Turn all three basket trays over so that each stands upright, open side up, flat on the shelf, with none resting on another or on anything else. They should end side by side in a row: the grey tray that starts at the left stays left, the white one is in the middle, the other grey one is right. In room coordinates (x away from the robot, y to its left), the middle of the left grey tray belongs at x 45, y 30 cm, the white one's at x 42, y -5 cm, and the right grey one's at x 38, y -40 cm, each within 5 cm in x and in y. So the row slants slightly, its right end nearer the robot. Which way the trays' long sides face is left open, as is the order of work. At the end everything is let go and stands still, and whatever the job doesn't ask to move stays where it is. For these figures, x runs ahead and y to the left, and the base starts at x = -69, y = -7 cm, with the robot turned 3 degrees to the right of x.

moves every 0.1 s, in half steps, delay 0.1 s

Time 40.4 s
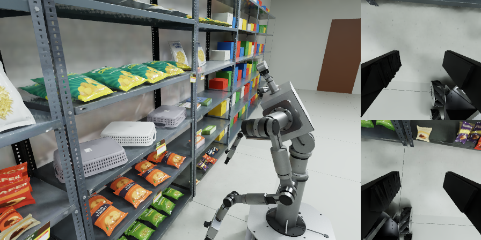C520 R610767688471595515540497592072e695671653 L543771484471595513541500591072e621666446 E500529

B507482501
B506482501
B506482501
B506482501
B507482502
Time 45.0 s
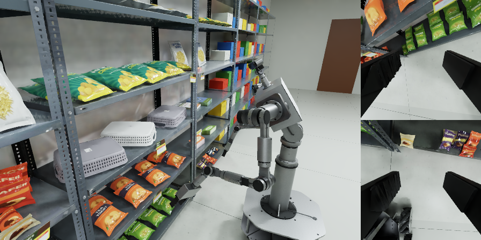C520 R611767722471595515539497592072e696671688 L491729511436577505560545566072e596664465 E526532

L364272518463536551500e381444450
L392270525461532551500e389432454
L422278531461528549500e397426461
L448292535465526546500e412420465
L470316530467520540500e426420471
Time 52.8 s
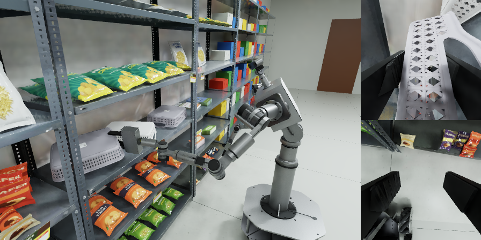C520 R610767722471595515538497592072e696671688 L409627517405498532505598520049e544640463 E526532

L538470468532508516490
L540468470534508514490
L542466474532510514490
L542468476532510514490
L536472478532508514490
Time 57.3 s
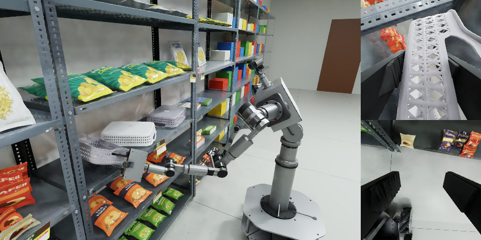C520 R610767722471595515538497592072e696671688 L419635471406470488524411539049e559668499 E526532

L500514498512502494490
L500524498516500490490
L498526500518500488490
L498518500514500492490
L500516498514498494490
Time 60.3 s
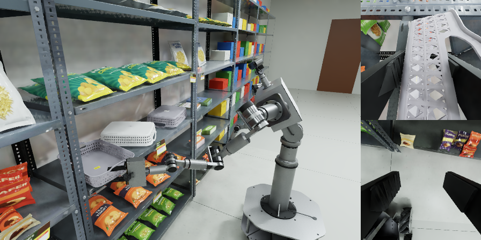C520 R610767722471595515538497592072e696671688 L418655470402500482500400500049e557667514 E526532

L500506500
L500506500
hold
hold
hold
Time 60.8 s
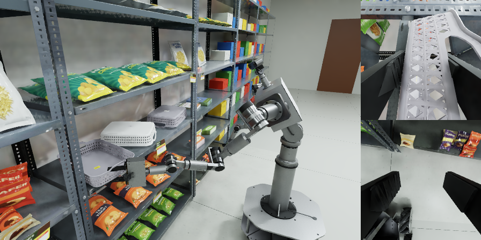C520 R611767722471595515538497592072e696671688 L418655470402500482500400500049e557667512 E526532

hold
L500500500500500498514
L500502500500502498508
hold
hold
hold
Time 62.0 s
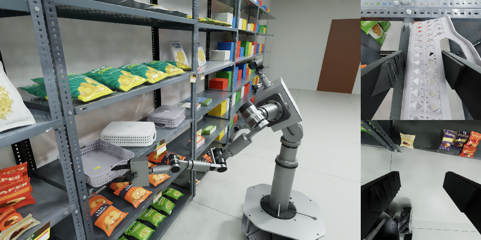C520 R611767722471595515538497592072e696671688 L423655471402500482500400499058e561669513 E526532

L526500504
L528500506
L520500506
L520500504
L524498504
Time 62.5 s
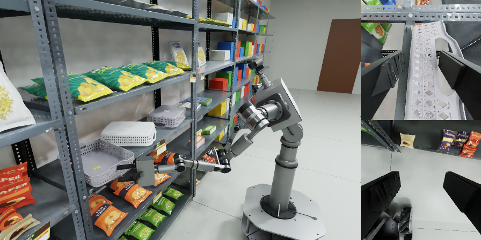C520 R611767722471595515538497592072e696671688 L429654472402500482500400500058e567671514 E526532

L526500506
L528500506
L528500506
L526500506
L526500506
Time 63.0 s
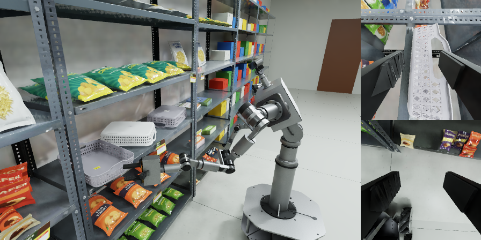C520 R611767722471595515538497592072e696671688 L436654473402500482500400500058e574673516 E526532

L520500504e524506492
L538474528492500500500e536506512
L561448555482500500500
L567440565474502500500
L569440565466502498500
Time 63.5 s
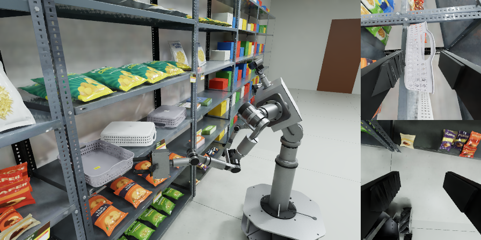C520 R610767722471595515538497592072e696671688 L448646481402498482500400509058e584674520 E526532

L569440565462502498500
L567440565462502498500
L538468538480500498500
L508496510e512504486
Le506506478
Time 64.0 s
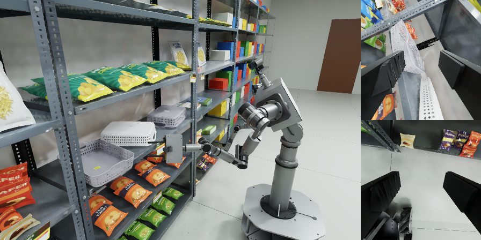C520 R611767722471595515538497592072e696671688 L462633494402495483499407536058e595674527 E526532

hold
hold
hold
hold
hold
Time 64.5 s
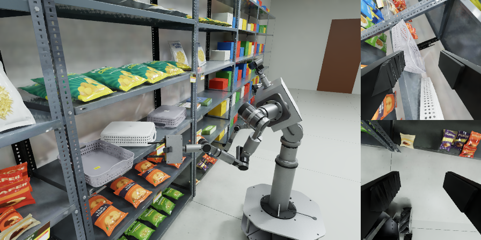C520 R611767722471595515538497592072e696671688 L463634494402495483499407536058e595674525 E526532

L498498506498502500500e500502494
L492492524492506498500e492502494
L487484548482508496500e484500494
L483476570472512494500e476500492
L483474590462516492500e468500490
L487468606456520492500e464498490
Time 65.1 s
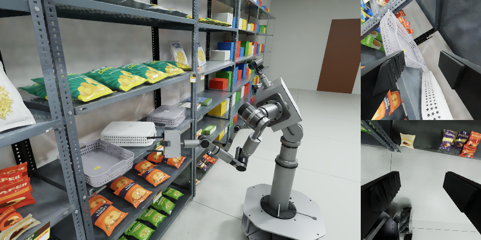C520 R611767722471595515538497592072e696671688 L460630506400497492498415552058e592674523 E526532

L493466618448522493500e458496488
L501468624440522495500e456494488
L511472628432522497500e454492489
L523478628428522499500e452490487
L533486620426522499500e452488489
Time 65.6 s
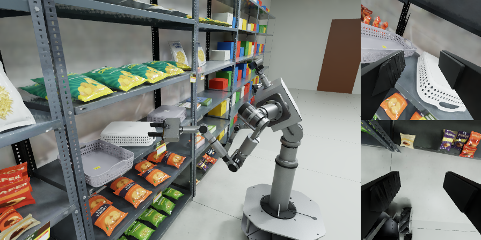C520 R611767722471595515538497592072e696671688 L460624539401506512508458590058e580673520 E526532

L541494610422520501500e454488491
L547498597422520505500e456486488
L549506583424518507500e460486488
L549512569428516507500e464486490
L549516555432514507500e466486492
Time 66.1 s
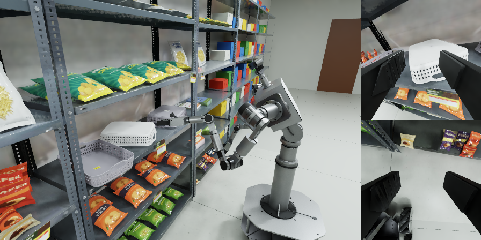C520 R611767722471595515538497592072e696671688 L472624566404517521525530592058e569670517 E526532

L544518540438510507500e472488492
L538518530446508507500e476490494
L530514522458506506500e482492494
L522510512470504504500e488494496
L514506506482502502500e494498496
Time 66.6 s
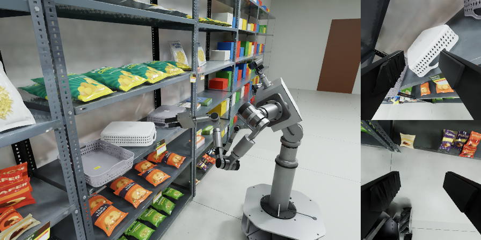C520 R611767722471595515538497592072e696671688 L483629574404522519529573563058e562667516 E526532

L504502502494502502500e498500496
hold
hold
hold
hold
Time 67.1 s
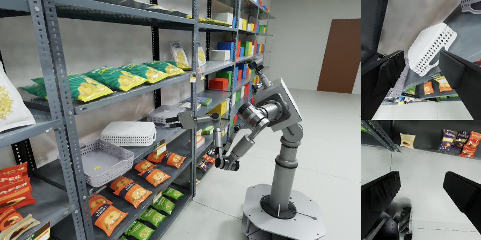C520 R611767722471595515538497592072e696671688 L484629575404522518528576558058e561666515 E526532

L496506510492500502500e494496502
L482520528472502506500e476488504
L466536542448504509500e458476502
L450544539434500513500e446468505
L440542523434496515500e448466503
L444536507444494513500e456470498
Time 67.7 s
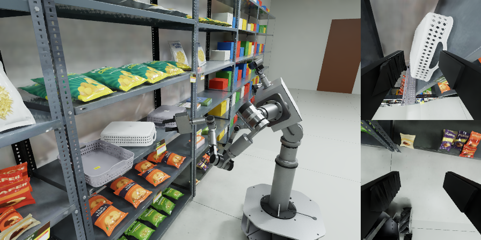C520 R610767722471595515538497592072e696671688 L475638583403520510522595521058e553661516 E526532

L462520498466496506500e472480498
L484506496488498502500e490492498
hold
hold
hold
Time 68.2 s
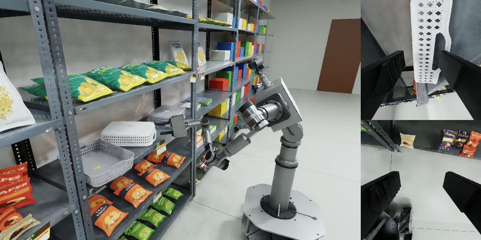C520 R610767722471595515538497592072e696671688 L468642583402517503517598501057e547657516 E526532

hold
L490504498500502500515
L480510496498502500515
L476512494
L474510496
L480508496500502500500
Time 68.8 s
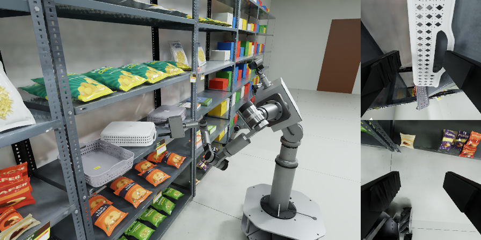C520 R610767722471595515538497592072e696671688 L464644582402517504517599500072e546657514 E526532

L480504496
L474502498
L474502500
L478500500
L482500500
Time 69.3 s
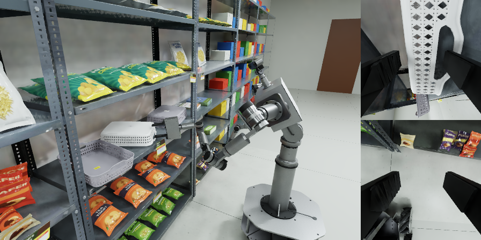C520 R610767722471595515538497592072e696671688 L458645582402517505517598499072e544655513 E526532

L482500500
L482502500
L484500500
L486500500
L488500500
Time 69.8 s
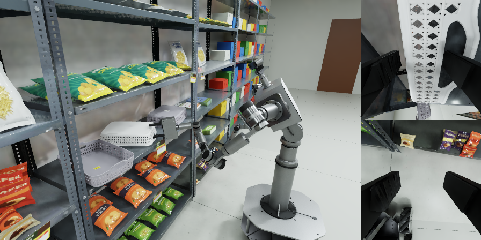C520 R610767722471595515538497592072e696671688 L454645582402517505517598499072e543654513 E526532

L490500500
L490500500
L490500500
L490500500
L494500500
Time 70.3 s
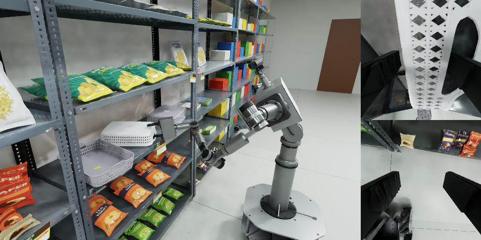C520 R610767722471595515538497592072e696671688 L451645582402517505517599499072e542653513 E526532

L496486500500500514500
L498470500502500530500
L500484500500500518500
hold
hold
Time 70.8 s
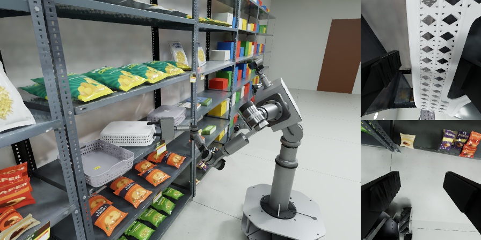C520 R610767722471595515538497592072e696671688 L450642582400505505505600501072e542653512 E526532

hold
hold
L500500500500500500460
L500500500500500500460
L500500500500500500460
L500500500500500500460
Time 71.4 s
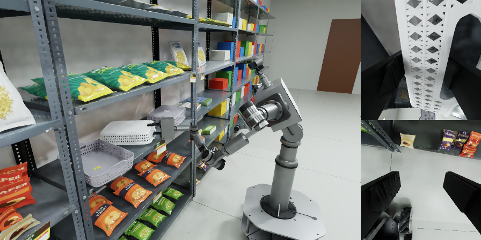C520 R610767722471595515538497592072e696671688 L450642582400505505505600500050e542653512 E526532

L500500500500500500460
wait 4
L500484498500500504490
L502466498502498506490
L502478490516506504490
L502494484530514504490
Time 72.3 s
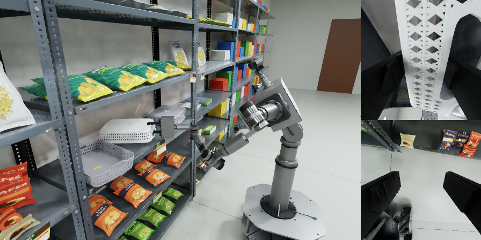C520 R611767722471595515538497592072e696671688 L450638582400502506502600503050e542653510 E526532

L500488474532514500490
L500474474532514496490
L502466476532514496490
L502470476532516496490
L502472474532516494490
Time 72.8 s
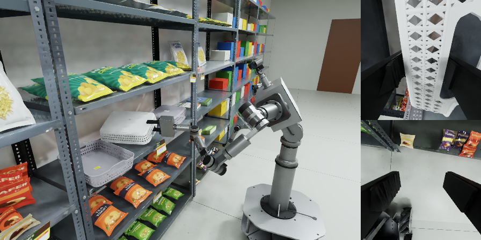C520 R611767722471595515539497592072e696671688 L450632577402500521507594534050e543654496 E526532

L502472472530514492490
L502476474530514490490
L500476474530516490490
L500478472530516490490
L502480470530514488490
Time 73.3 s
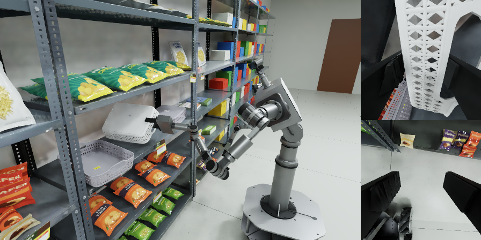C520 R611767722471595515539497592072e696671688 L451625571407500536523578558049e545652482 E526532

L502484472530514488490
L500486474530514488490
L500490472528514484490
L502492472528516484490
L500494482516508492490
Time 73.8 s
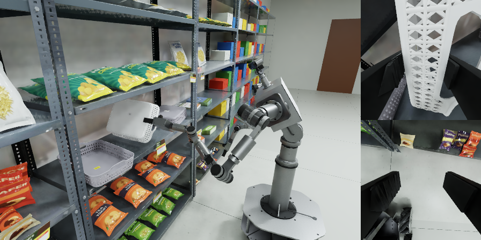C520 R611767722471595515539497592072e696671688 L451621564413500550542554573050e549650470 E526532

L498498482514508490490
L502496480524514484490
L500498470526514482490
L498502472526514482490
L498504472526514482490
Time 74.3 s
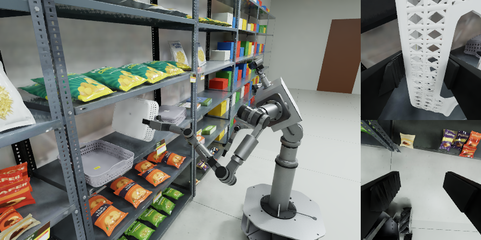C520 R611767722471595515539497592072e696671688 L452620559420500560557531576049e553647461 E526532

L498506472524516480490
L502512478524508478490
L508514484526502476490
L512516490528502476490
L512516488528500476490
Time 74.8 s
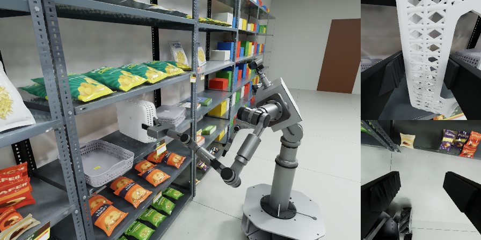C520 R611767722471595515538497592072e696671688 L453623553425500567567498575049e558645454 E526532

L512516488528500476490
L510514488526500478490
L510510490526500476490
L510506490528500476490
L508508490528500476490
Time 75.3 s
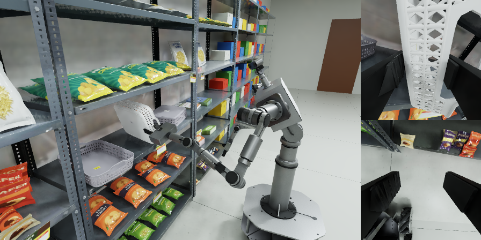C520 R611767722471595515538497592072e696671688 L456627550425500567562463569049e563649455 E526532

L508510492528500476490
L508512492526500476490
L506516492526500476490
L506518494528498478490
L506520496528498476490
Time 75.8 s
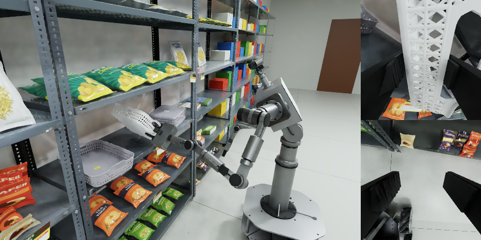C520 R611767722471595515538497592072e696671688 L458630548425501566549433556049e568653456 E526532

L504522496528500476490e514510504
L502524496528500476490e512506502
L500530498524500478490
L500528500522500482490
L500520500516500486490
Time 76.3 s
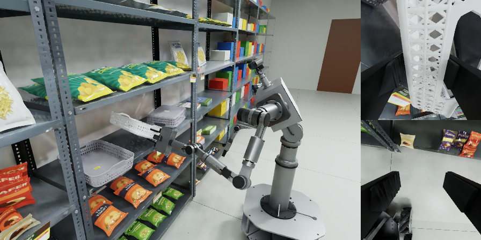C520 R611767722471595515538497592072e696671688 L458637547425500566531412536049e572657459 E526532

L500522500516500486490
L500526500520500484490
L500526500518500484490
L500524500516500486490
L500522500516500486490
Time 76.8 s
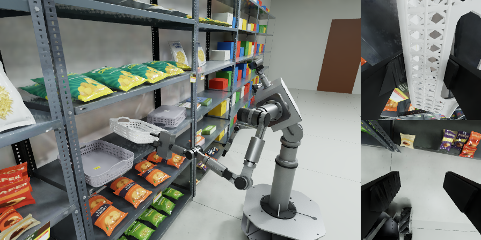C520 R611767722471595515538497592072e696671688 L458643547425500566518404520049e575659460 E526532

L500520500514500488490
L500518500512500490490
L500512500506500494490
L500510500506500494490
L500512500510500492490
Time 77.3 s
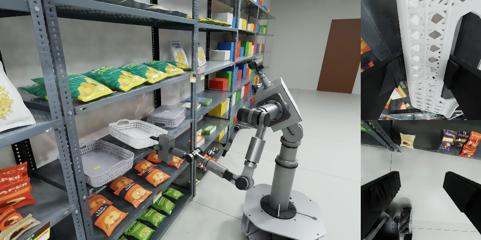C520 R611767722471595515538497592072e696671688 L459648547425500566508401510049e576660461 E526532

L500512500510500492490
L500512500508500492490
L500512500508500494490
L500510500506500494490
L500510500504500494490
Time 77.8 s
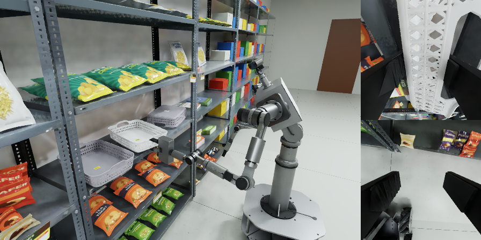C520 R611767722471595515538497592072e696671688 L459651547425500566501400502049e576660461 E526532

L500506500
L500506500
L500506500
L500506500
L500504500
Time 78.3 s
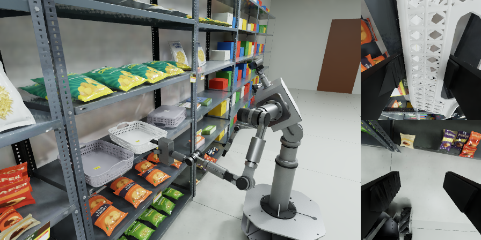C520 R611767722471595515538497592072e696671688 L459653547425501566499400500049e577660461 E526532

L500504500
L500504500
L500504500
L500506500
L500506500
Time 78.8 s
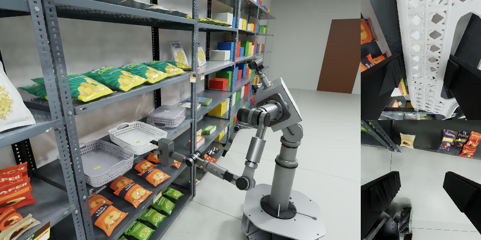C520 R611767722471595515538497592072e696671688 L459654547425501566499400500049e577660460 E526532

L500504500
L500504500
L500504500
L502506500
L500504500
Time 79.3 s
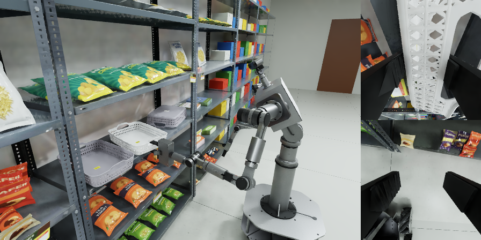C520 R611767722471595515538497592072e696671688 L458655547425500566500400500049e577659460 E526532

hold
hold
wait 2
L500502500502500500514
L500504500502500500508
hold
